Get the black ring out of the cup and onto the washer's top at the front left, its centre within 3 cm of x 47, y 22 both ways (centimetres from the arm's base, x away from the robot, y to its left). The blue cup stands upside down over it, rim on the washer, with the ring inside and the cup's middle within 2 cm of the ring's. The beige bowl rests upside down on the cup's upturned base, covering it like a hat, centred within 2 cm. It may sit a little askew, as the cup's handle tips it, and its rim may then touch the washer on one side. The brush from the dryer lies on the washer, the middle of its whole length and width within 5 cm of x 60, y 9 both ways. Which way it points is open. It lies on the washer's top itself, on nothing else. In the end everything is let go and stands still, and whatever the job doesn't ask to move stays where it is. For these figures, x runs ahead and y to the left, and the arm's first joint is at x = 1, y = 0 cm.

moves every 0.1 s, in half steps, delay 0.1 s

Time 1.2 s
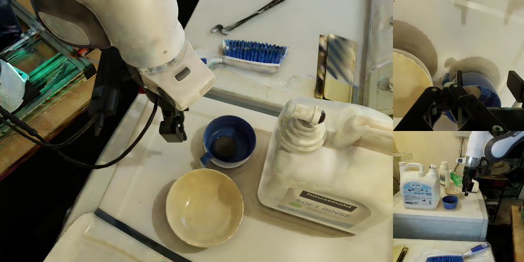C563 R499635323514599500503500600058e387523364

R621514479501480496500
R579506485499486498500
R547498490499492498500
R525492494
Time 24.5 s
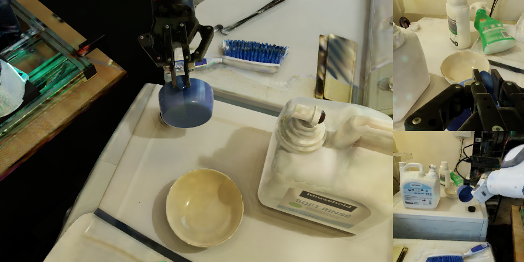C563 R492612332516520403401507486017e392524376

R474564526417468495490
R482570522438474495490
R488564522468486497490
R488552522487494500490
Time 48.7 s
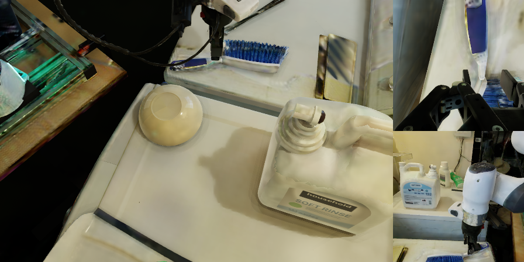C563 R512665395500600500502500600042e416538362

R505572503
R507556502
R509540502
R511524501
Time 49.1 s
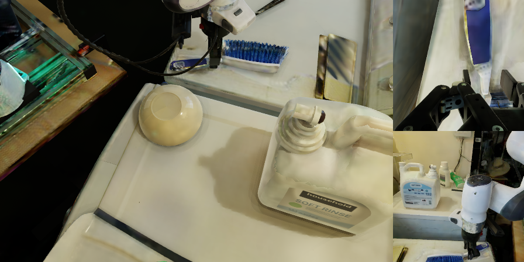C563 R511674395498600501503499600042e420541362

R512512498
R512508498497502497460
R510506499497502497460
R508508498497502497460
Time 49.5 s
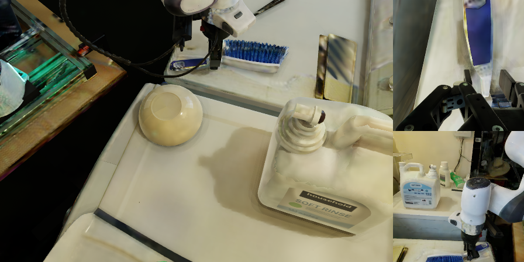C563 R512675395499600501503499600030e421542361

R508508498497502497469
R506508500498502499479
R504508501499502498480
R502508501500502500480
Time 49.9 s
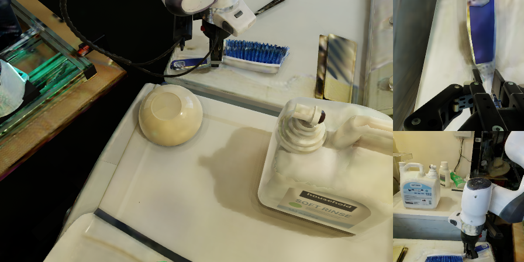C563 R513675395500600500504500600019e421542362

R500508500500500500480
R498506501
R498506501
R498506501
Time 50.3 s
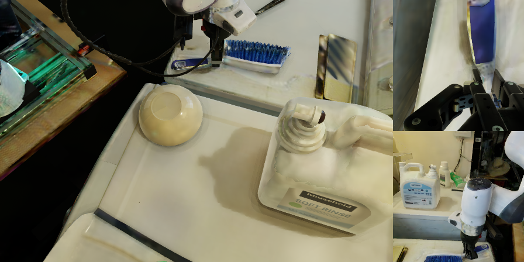C563 R513675395500600499504501600019e421542362

R498506501
R498496501
R498486501
R498462501
R496438501
R496430501
R489424499
R484436496
R482450495
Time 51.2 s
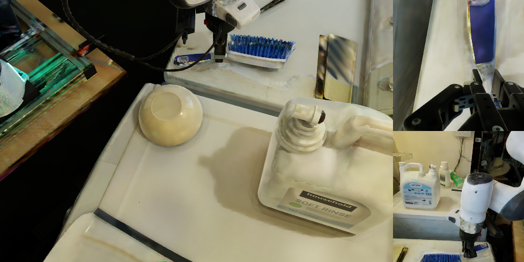C563 R515670396502600499505501600019e420541362

R479464494
R478472496502498506490
R478474496502498506490
R478474496502498506490
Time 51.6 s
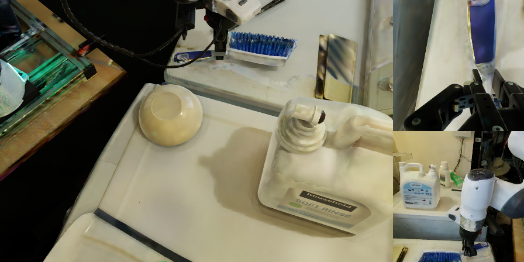C563 R515668396502600499505501600019e418540362

R482474495
R486480496
R489488497
R491498498
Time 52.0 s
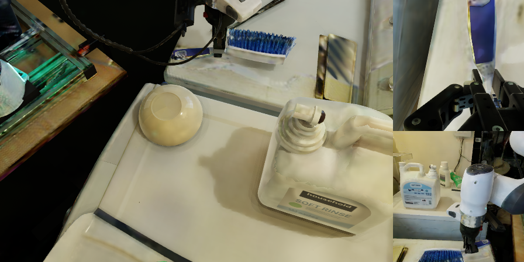C563 R514664395500600500504500600019e417538362

R494504500
R498506501
R502504499
R504502501
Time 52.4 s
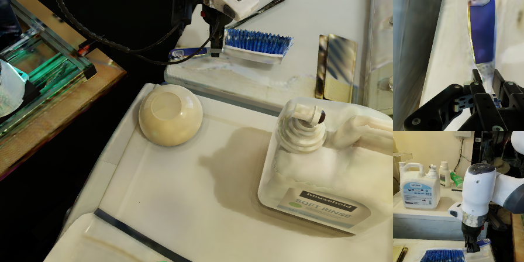C563 R512664395499600499504501600019e416538363

R506500500
R505500503
R505500503
R505500503
R505500503
R505500503
R505500503
R504502501
hold
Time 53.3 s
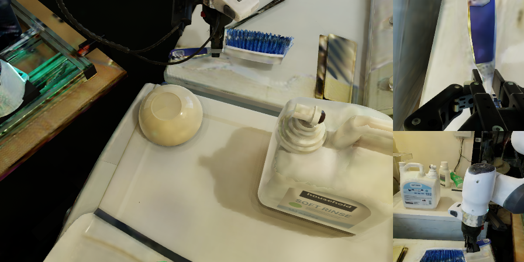C563 R512664395499600499504501600019e416538363

hold
R499482502
R497464503
R485420500
R475378495
R451354469498502501490
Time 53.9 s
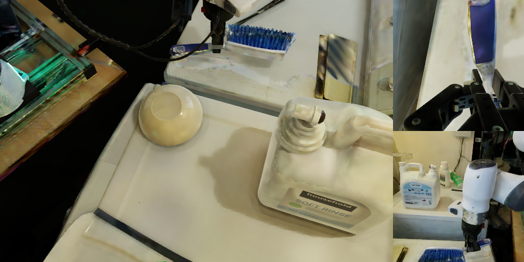C563 R513658397500600502505498600019e411534364

R431346443496504501490
R408364408494508502490
R392384384492512502490
R387416360490516503490
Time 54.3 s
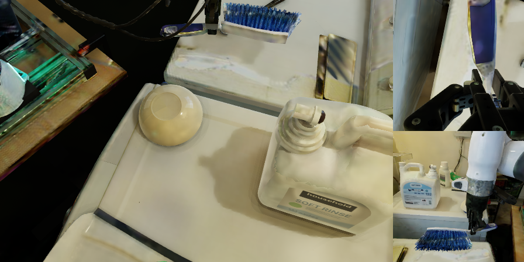C563 R506636388501600504509496600019e396526369

R388440348492516502490
R391464338493518504490
R396480333495518504490
R402488333497520503490
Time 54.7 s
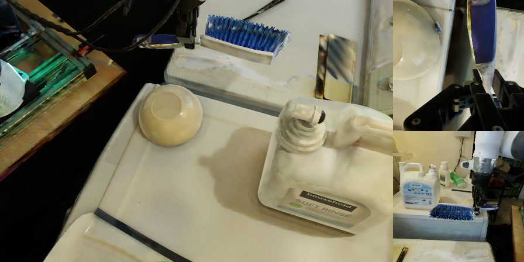C563 R493629365501600501518499598019e382521375

R405492336499520502490
R412496338499524502490
R417500341499528502490
R426508343501530502490
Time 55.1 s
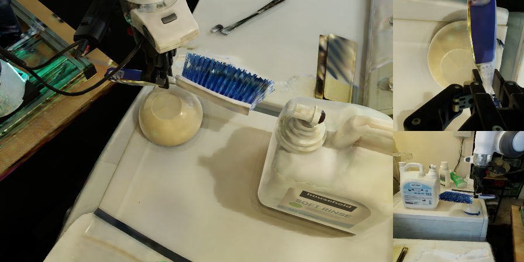C563 R482628339500600500531500595019e376519376

R432516343501532502490
R445534343500530500490
R458552344498528501490
R484576356499520502490
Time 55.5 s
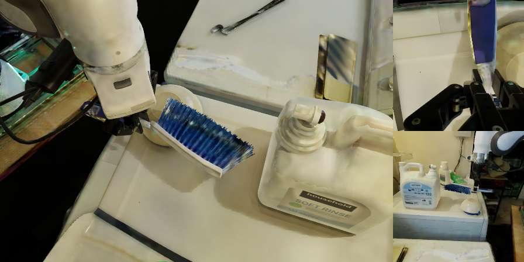C563 R472631316502600501547499588019e377520372

R507594369499514504490
R539598394499508504490
R564596414
R567584438
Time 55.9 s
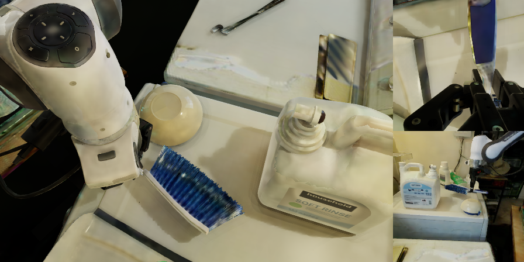C563 R472641301501600500552499585019e383522362

R560572455
R541554469
R527538479
R516520485
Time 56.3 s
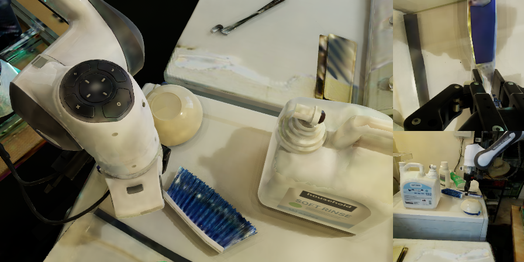C563 R478652296501600502553498585019e390526352

R511510488
R509506489
R508508491
R508508491
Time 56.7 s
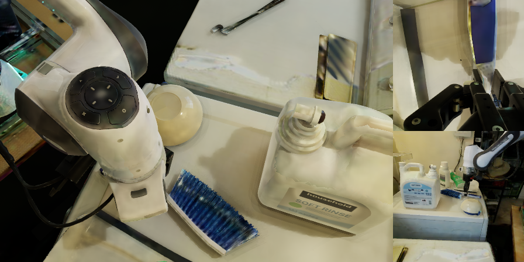C563 R479653295501600501553498585019e392527350

R507508494
R505506494
R501506496
R498506499
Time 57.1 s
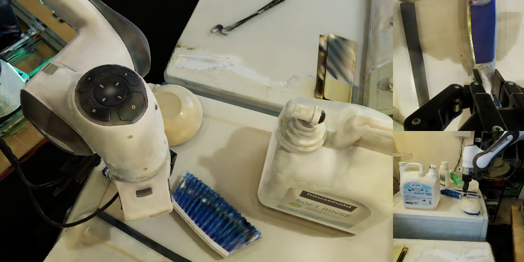C563 R480653294501600500553500585019e392527350

R496506499
R494506502
R494506502
R494506502
R494506502501500502514
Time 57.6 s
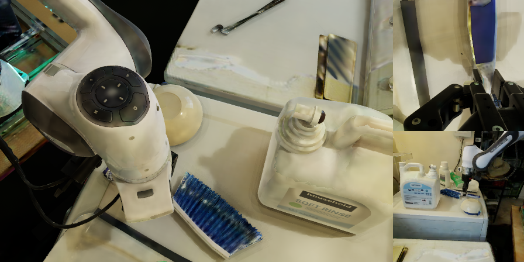C563 R481653294501600499553500585019e393528349

R494506502501500502511
R494506502501500502511
R494502502
R499494502
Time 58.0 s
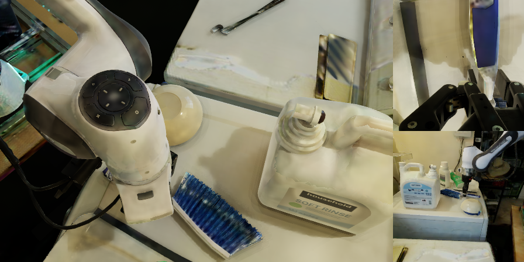C563 R480655294499600500553500585030e393528349

R501488502
R501488502
R501490502
R499490502
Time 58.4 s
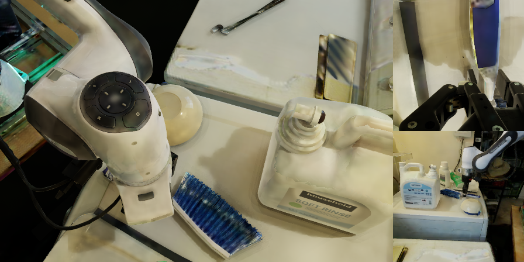C563 R480655294500600500553500585030e393528349

R497492503
R497494503
R495484504
R495474504
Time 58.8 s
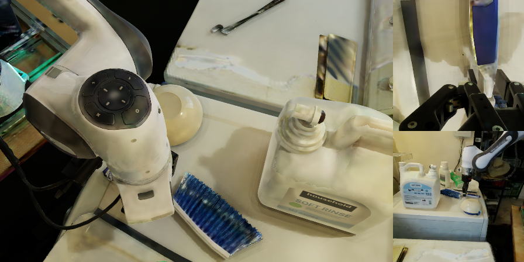C563 R480653294500600500553501585030e393527350

R491442505
R490414507
R479390513502500499540
R466376519503500497540
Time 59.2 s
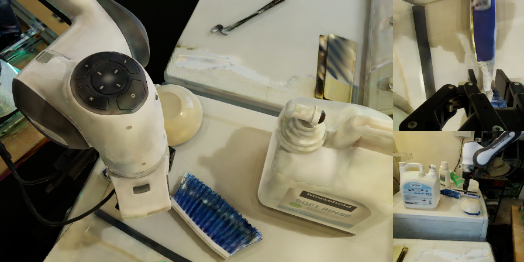C563 R478644294498600498554503584032e389525354

R463394522505498496540
R460416518505498496540
R470456513505498496536
R479488508505498496527
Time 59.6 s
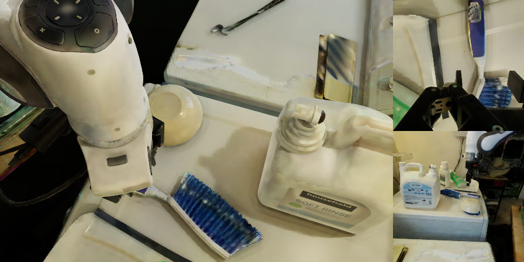C563 R475629296498600498554503584064e383522361

R487508506505496496518
R491516505507496496510
R495514504507496496500
R496510501505496494500
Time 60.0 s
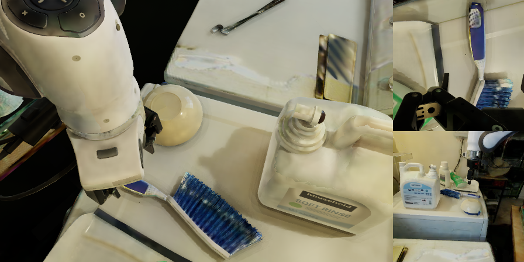C563 R473628297498600499554502584086e381521363

R498508499
R502504499
R504502499
R504500501
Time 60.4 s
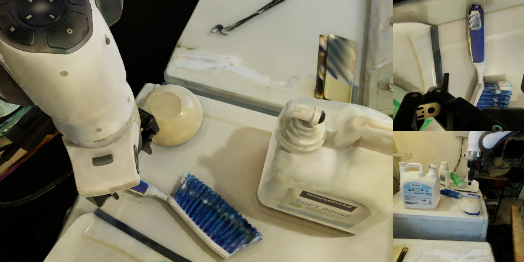C563 R472629297500600500553500585086e381521363

hold
hold
hold
hold
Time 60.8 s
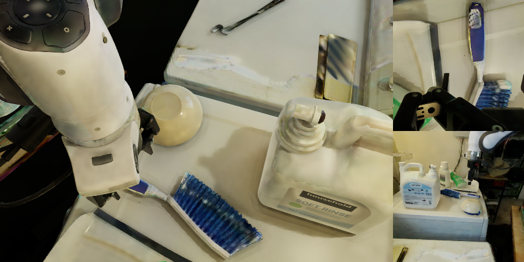C563 R473629297500600500553500585086e381521363

hold
hold
hold
hold
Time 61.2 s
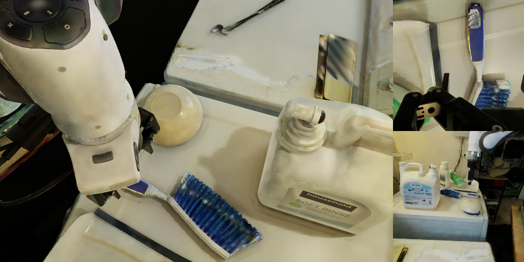C563 R473628297500600500553500585086e381521363

hold
hold
hold
hold
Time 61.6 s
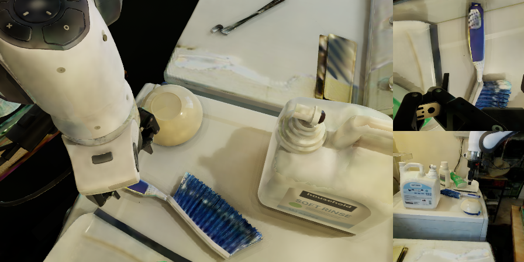C563 R473628297500600500553500585086e381521363

hold
hold
hold
hold
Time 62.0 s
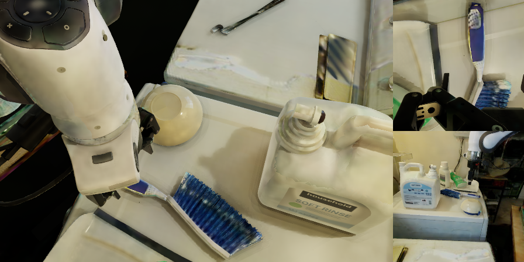C563 R473628297500600500553500585086e381521363

done
